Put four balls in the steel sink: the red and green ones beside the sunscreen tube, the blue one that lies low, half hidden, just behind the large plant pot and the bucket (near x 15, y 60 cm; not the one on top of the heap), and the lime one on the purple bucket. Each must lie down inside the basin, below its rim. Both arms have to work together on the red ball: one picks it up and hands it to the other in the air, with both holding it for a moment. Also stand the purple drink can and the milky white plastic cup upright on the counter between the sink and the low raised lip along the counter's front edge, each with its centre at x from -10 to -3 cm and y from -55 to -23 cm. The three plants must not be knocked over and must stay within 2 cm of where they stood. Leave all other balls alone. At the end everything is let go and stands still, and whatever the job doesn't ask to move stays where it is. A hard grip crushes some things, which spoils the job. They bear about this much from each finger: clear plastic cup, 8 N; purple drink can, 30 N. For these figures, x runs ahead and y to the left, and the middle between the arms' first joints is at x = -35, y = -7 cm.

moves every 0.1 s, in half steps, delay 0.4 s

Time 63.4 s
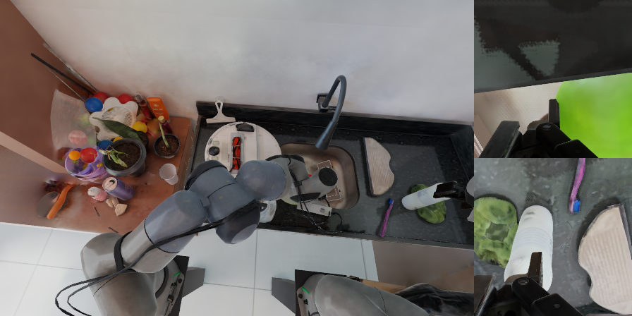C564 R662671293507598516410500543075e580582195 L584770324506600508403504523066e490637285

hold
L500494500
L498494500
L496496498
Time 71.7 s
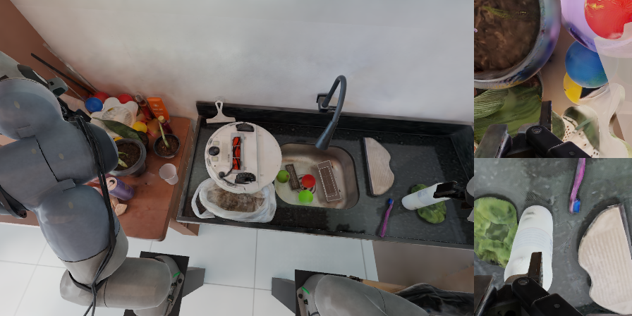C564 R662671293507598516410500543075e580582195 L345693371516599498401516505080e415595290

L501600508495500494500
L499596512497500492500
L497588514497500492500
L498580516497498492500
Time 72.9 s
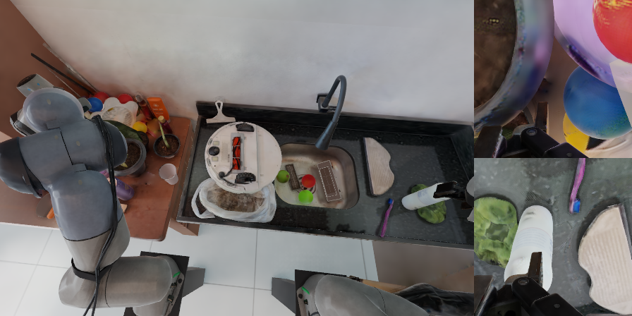C564 R662671293507598516410500543075e580582195 L347723371519597487402520505080e411608301

L499520514504496496500
L499516514504496496500
L499516514504496496500
L501516512504496496500
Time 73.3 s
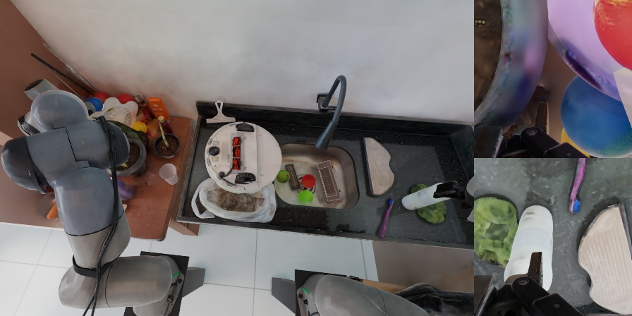C564 R662671293507598516410500543075e580582195 L348727370519597486402520504080e411610303

L499516508
L498512504
L498506504
hold
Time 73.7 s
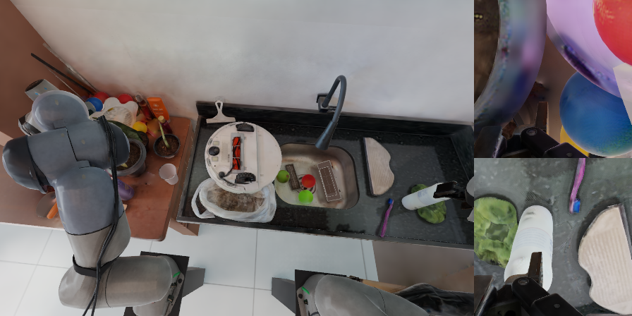C564 R662671293507598516410500543075e580582195 L348728372520597487402521503080e410611303

L502496500
L504494498
L504496496
L504496496
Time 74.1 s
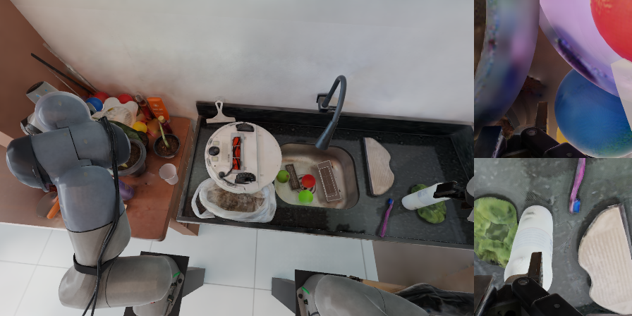C564 R662671293507598516410500543075e580582195 L347730372521597488402521503080e410612304

L504496496
L504496496
L504496498
L502496498
L502494498500500500474
L502494498500500500474
L502494498500500500475
L502494498500500500487
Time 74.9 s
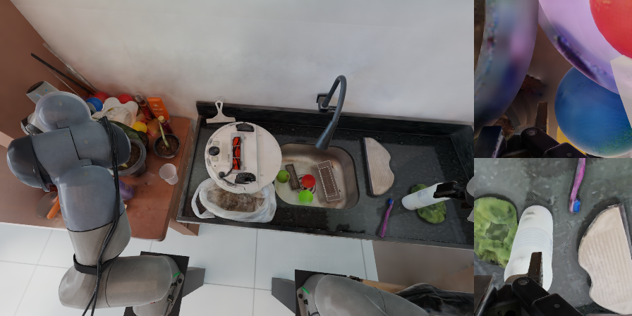C564 R662671293507598516410500543075e580582195 L347730372521597488402522503080e410613305

L506488499506498497487
L510482501510498497487
L516474502514498495490
L520470504518498494490
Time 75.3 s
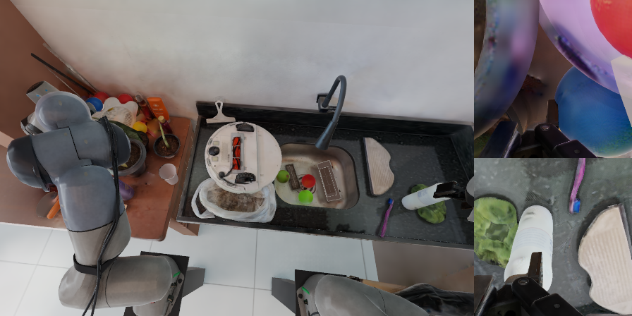C564 R662671293507598516410500543075e580582195 L347729372521597488402522503067e410612304

L520468504522498494490
L520466504522498496490
L520458502524500496490
L520450502524502496490
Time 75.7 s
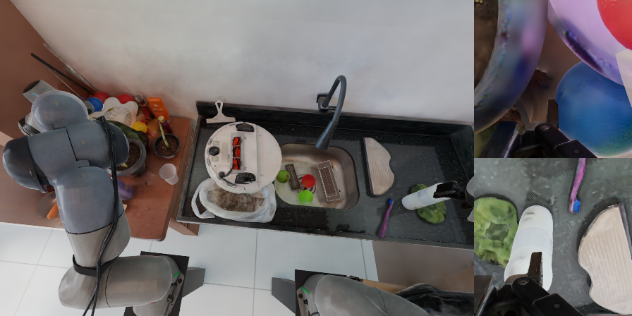C564 R662671293507598516410500543075e580582195 L349726374524597492403524504067e410610302

L516440498524504498490
L511432493522506500490
L505422485519508506490
L500418480515508509490
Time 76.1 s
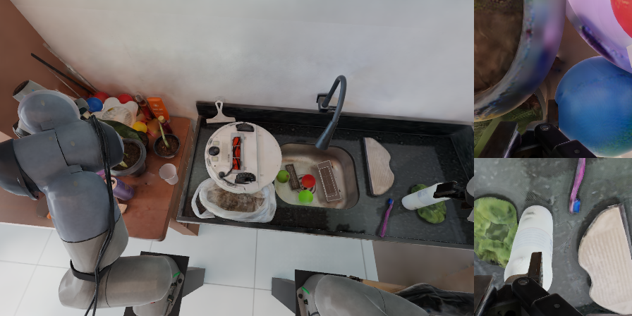C564 R662671293507598516410500543075e580582195 L350719375527596502404526507067e410604297

L493406469510510517490
L488398461507514525490
L490378455505512526490
L495360454504508522490
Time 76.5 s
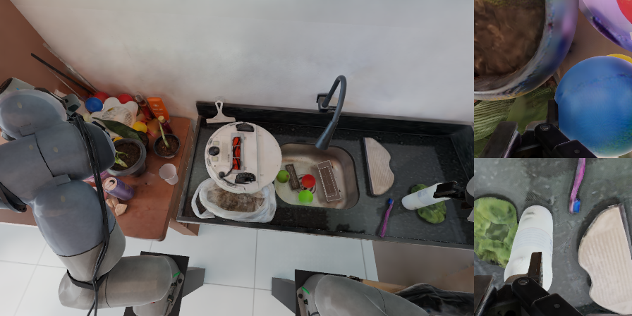C564 R662671293507598516410500543075e580582195 L351708375527596511404526513067e411596290

L509354451501502514490
L521354448499500508490
L551386443
L575416440498496504490
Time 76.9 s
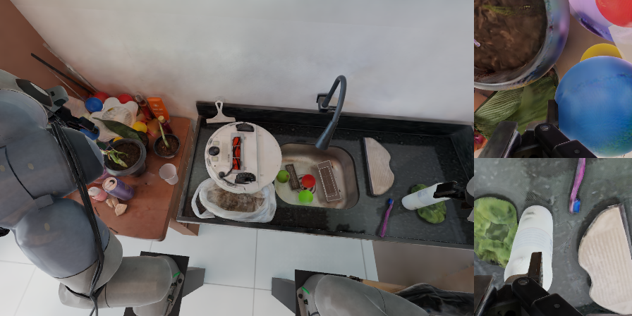C564 R662671293507598516410500543075e580582195 L348690370518597513403515521067e413588278

L618456432498496504490
L654484427
L681498420
L695502419504498504490
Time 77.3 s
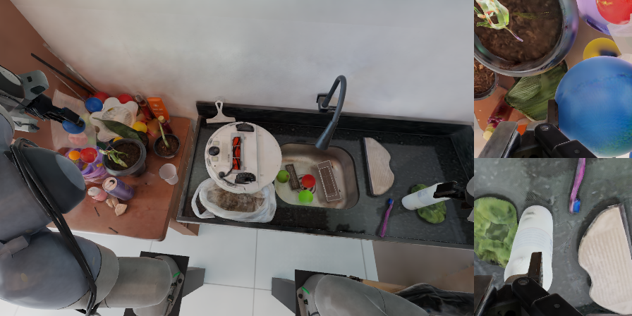C564 R662671293507598516410500543075e580582195 L352669363516598513403513522067e414581261

L699504418507498505490
L697506420507498507490
L694510427507498509490
L690514433507498511490
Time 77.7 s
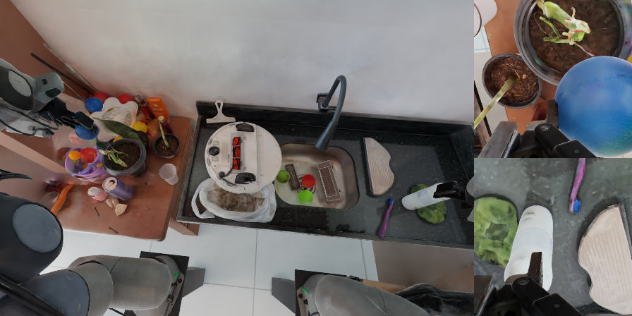C564 R662671293507598516410500543075e580582195 L376667353518598510403515521067e415578241

L689518439507498513490
L686522446510500515490
L684524452510500515490
L687526457509500513490
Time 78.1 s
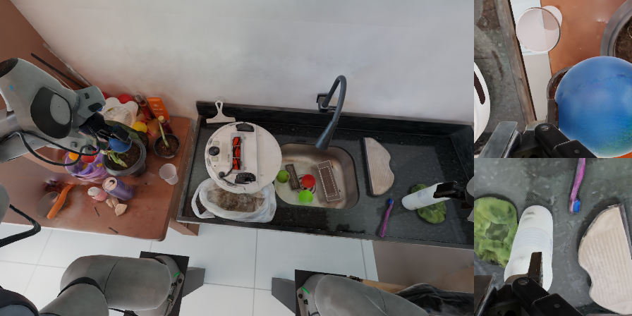C564 R662671293507598516410500543075e580582195 L408669341518598509404515522067e417580220

L689526461509500511490
L695526465509498507490
L698526466509498505490
L698526468507500505490
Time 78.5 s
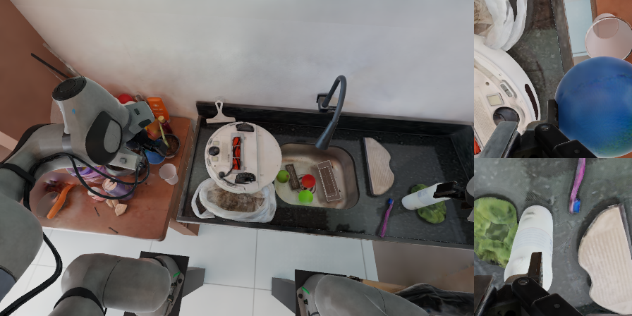C564 R662671293507598516410500543075e580582195 L437673332511599510404509525067e418582210

L700528472505500506490
L705534476503500506490
L707534482500500504490
L710534485498502502490
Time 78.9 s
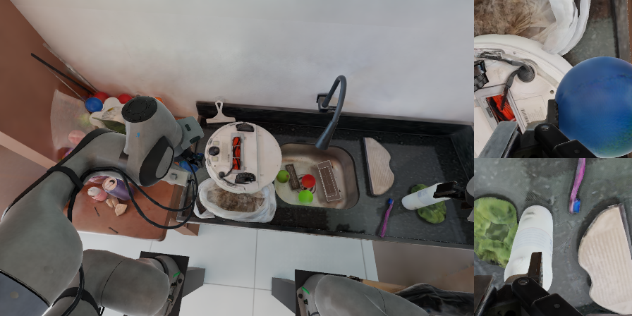C564 R662671293507598516410500543075e580582195 L466676324506599513404503527067e419583209

L688530492
L666528496496500500490
L627522504
L597516510
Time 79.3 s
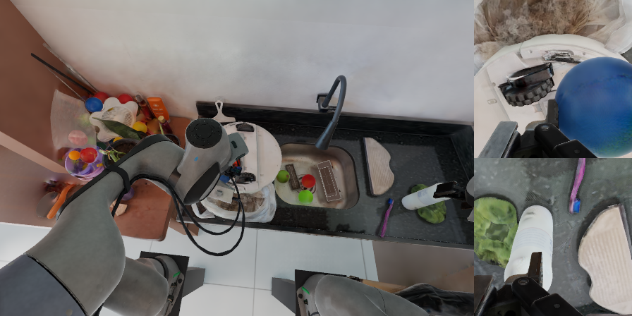C564 R662671293507598516410500543075e580582195 L493681317502599516404497529067e424580215

L564508516
L540504518
L528500519
L522498518
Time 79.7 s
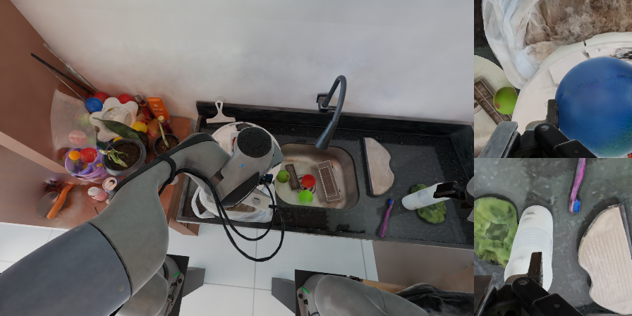C564 R662671293507598516410500543075e580582195 L512684314501599513405497530067e431578225

L520498516
L520500516
L519502512
L517504508
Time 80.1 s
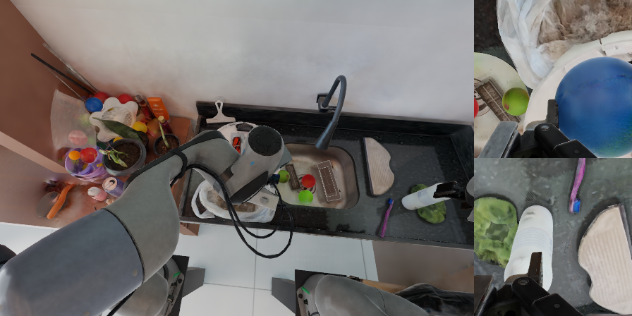C564 R662671293508598516410500543075e580582195 L515685314501599512405498530067e433577229

L512504503
L506504501
hold
hold
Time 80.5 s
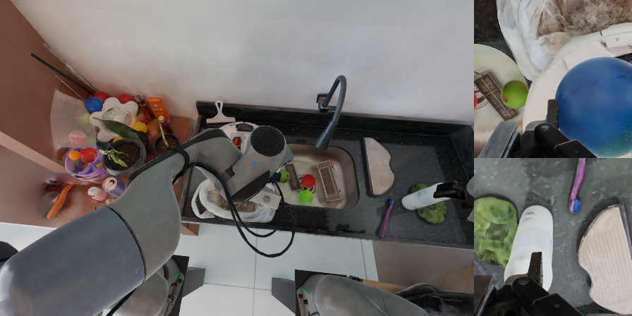C564 R662671293508598516410500543075e580582195 L517684316501599514404497529067e434577230

L498496496
L496496498
L496496498
L494496499
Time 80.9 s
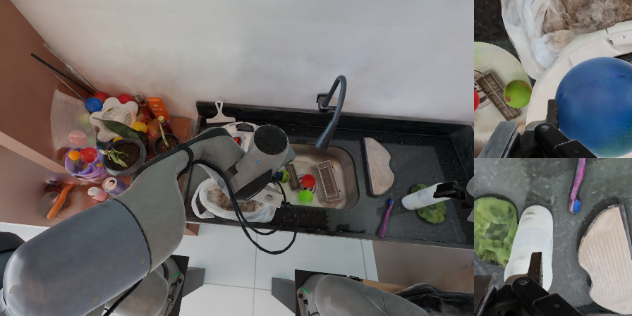C564 R662671293508598516410500543075e580582195 L518685316502599513404498529067e434577232

L494496499
L494496499
L494496499
L506504499
L518510498
L542526496
L564540496
L596564495
L622582496
L639602500492502499490
L649616503490502499490
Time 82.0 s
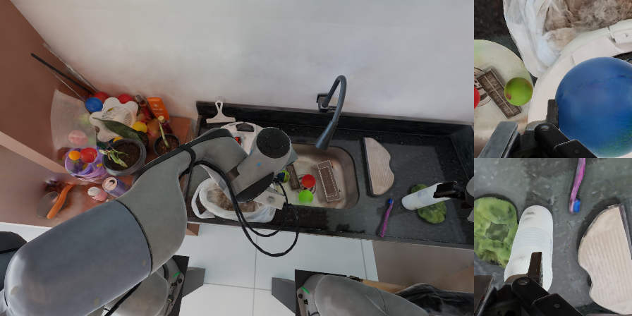C564 R662671293508598516410500543075e580582195 L520686316501599516404496529067e436577235

L642628510488500499490
L630638513486500499490
L609642521486498499490
L591642529488498499490
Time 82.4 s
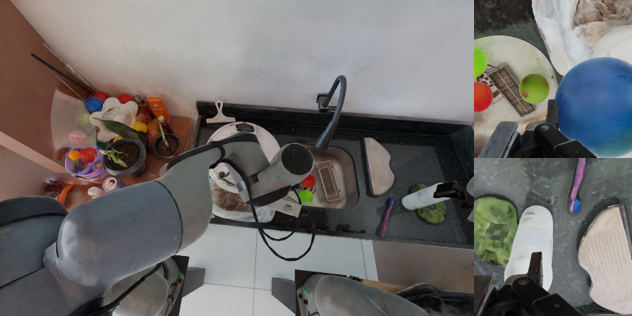C564 R662671293508598516410500543075e580582195 L535696315500598520405494529067e444580248

L574640535490498501490
L566638536490498501490
L558636537492500503490
L554634537492500503490
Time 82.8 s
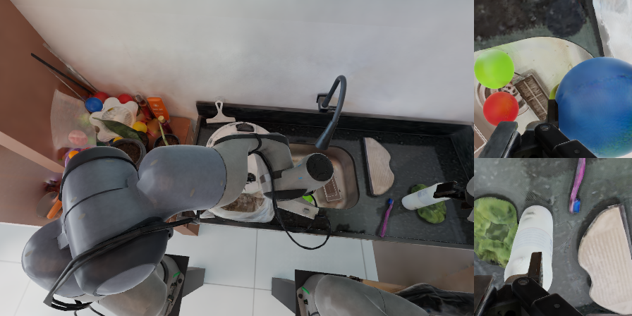C564 R662671293508598516410500543075e580582195 L551714316499599516405495530067e456589269

L546634538493502507490
L538634538493502507490
L528632539491504509490
L520630540491506511490
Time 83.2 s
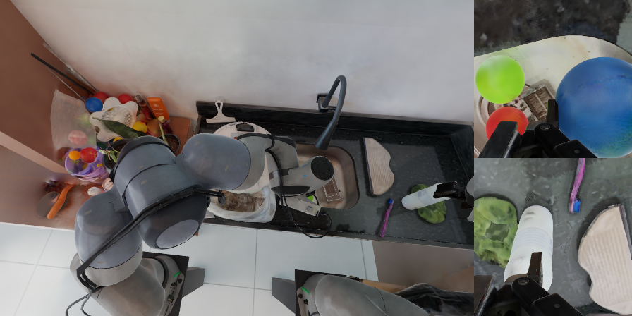C564 R662671293508598516410500543075e580582195 L557733320497599513405493530067e466602281

L511618535493508511490
L507606527495508509490
L504592520495506507490
L501580514496504504490
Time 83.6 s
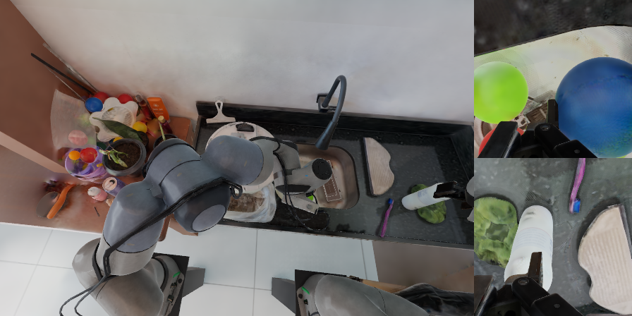C564 R662671293508598516410500543075e580582195 L561751325494599510405491531067e474615288

L501564510
L501554510
L503540506
L505528506
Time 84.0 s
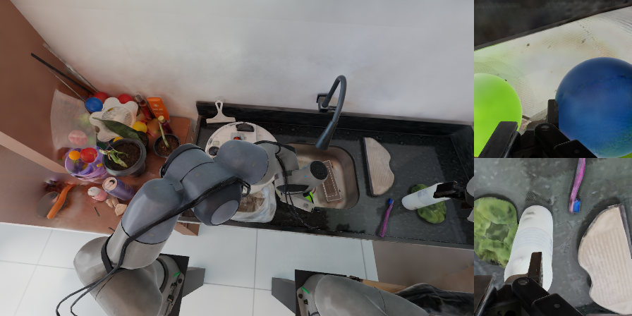C564 R662671293508598516410500543075e580582195 L561765328491599508406488533067e479626292

L505520506
L504516504
L502516504
L500516504
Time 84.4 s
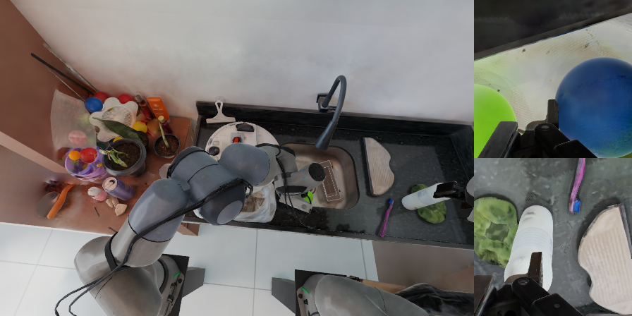C564 R662671293508598516410500543075e580582195 L561770328489599508406487533067e481630292

L500516502
L502514502
L502508500
hold
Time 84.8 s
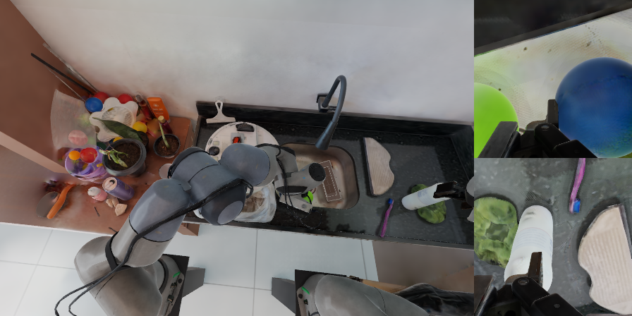C564 R662671293508598516410500543075e580582195 L561770329490599508407487533067e481631293

hold
L500494500
L500496498
L498496498
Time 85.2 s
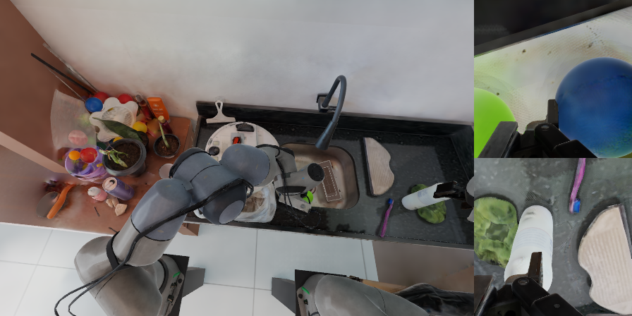C564 R662671293508598516410500543075e580582195 L561772329490599508407488534067e481632293

L498496496
L498496496
L498496496
L498496496
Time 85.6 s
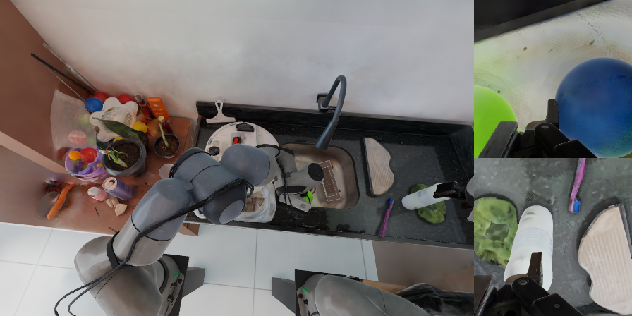C564 R662671293508598516410500543075e580582195 L561772329490599508407488534067e481632293

L498496496
L498496496498500500514
L498496496498500500508
L500482496498500500508
L499468494
L503436492
L501410486500498500500
L493374473502494496500
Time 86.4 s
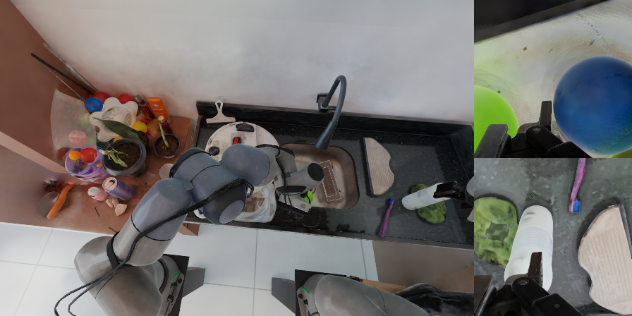C564 R662671293508598516410500543075e580582195 L561772329490599508407488535076e481632293

L484350459503492492500
L463326451503490492500
L445314449503488492500
L425310455504490496500
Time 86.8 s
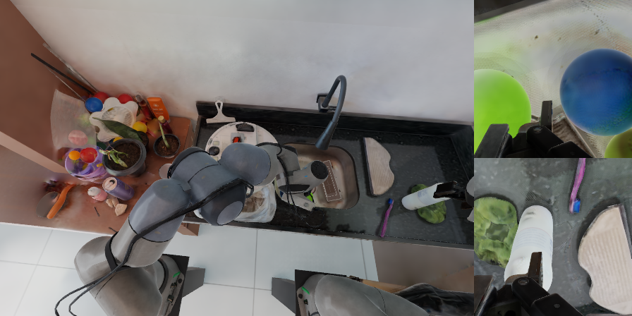C564 R662671293508598516410500543075e580582195 L565763329493599509407490534075e479626291

L410312461502492498500
L390322467500492502500
L376332470498492502500
L351356478498488502500
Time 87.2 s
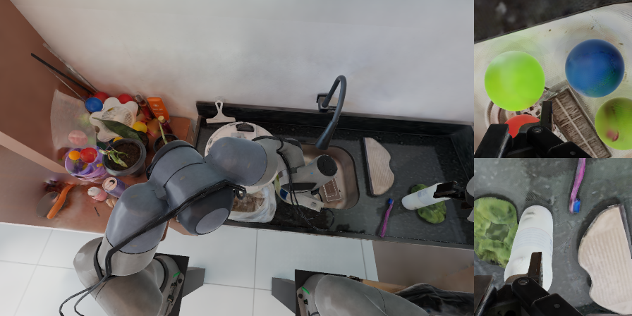C564 R662671293508598516410500543075e580582195 L564737324498599510405495532075e471608283

L334376484496484500500
L312406492494478501500
L301428498494474501500
L295444500494472501500
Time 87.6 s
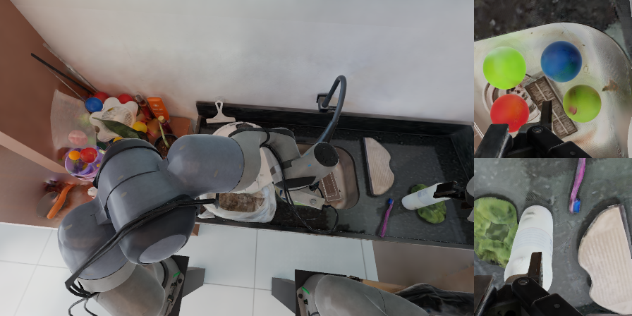C564 R662671293508598516410500543075e580582195 L551711320499600509404496528075e457590270

L295454502494470499500
L297456504494470499500
L301454503494470499500
L305452501494470497500
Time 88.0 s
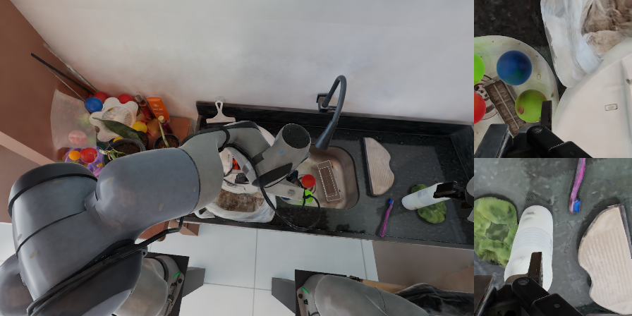C564 R662671293508598516410500543075e580582195 L525699320498600504401498517075e443580252

L311452501492470497500
L313452498491470495500
L315454500491470495500
L319454500491470495500
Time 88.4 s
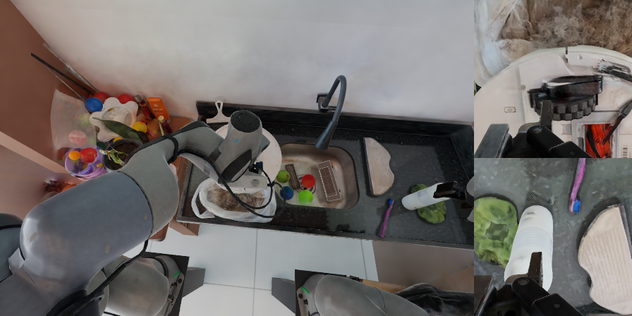C564 R662671293508598516410500543075e580582195 L495693322498600498400498501075e433577236

L319454500491470495500
L319456502491472495500
L316456504492472497500
L310462505494474501500
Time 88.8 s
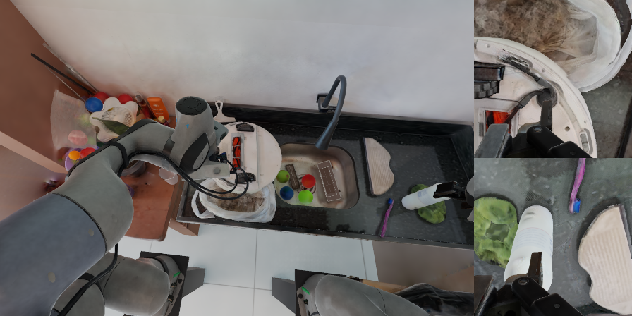C564 R662671293508598516410500543075e580582195 L467687323500600493401499485075e427578224

L308466505492476503500
L308474505492480503500
L306480507492482503500
L306494507494486505500
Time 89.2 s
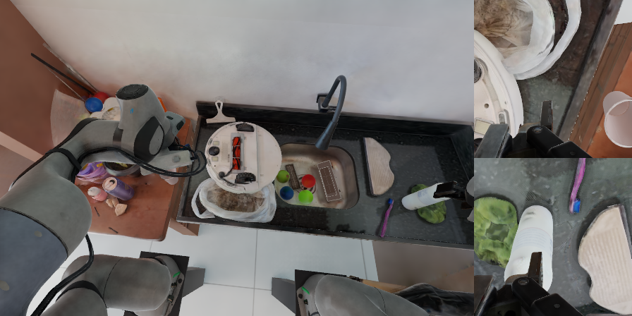C564 R662671293508598516410500543075e580582195 L440682324506599488405502470075e425579219

L304510509492490505500
L314524508492496505500
L322534511492498505500
L345536515493500507500
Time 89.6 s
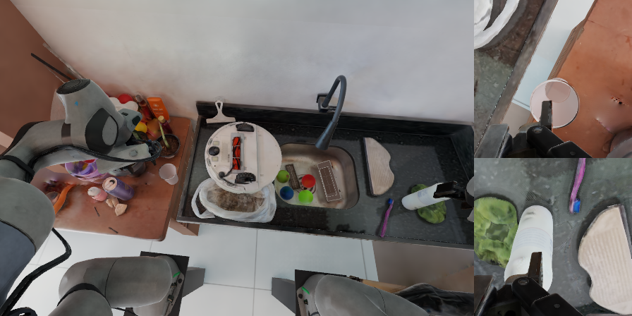C564 R662671293508598516410500543075e580582195 L412680324509599488408503460075e424579219

L363532516493500507500
L391524517493502509500
L413516517495502509500
L439508514495502509500
